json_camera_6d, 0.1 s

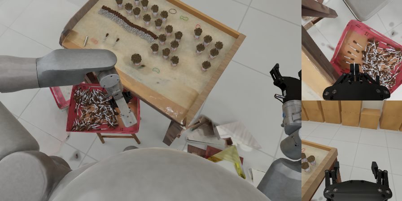R 438 -92 656, 26 -79 55, 96 26 -9, 69. L -108 19 820, 9 42 91, -90 43 -11, 2. Camera 791, 0 -32 -95
{"right": {"position": [0.438, -0.092, 0.656], "rotation": [0.067, -0.554, -0.830, 0.962, 0.255, -0.093], "gripper": 0.069}, "left": {"position": [-0.108, 0.019, 0.820], "rotation": [0.432, 0.803, -0.410, -0.897, 0.427, -0.109], "gripper": 0.002}}

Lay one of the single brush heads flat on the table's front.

{"right": {"position": [0.438, -0.092, 0.656], "rotation": [0.067, -0.554, -0.830, 0.962, 0.255, -0.093], "gripper": 0.069}, "left": {"position": [-0.104, -0.002, 0.810], "rotation": [0.277, 0.862, -0.425, -0.958, 0.284, -0.047], "gripper": 0.000}}
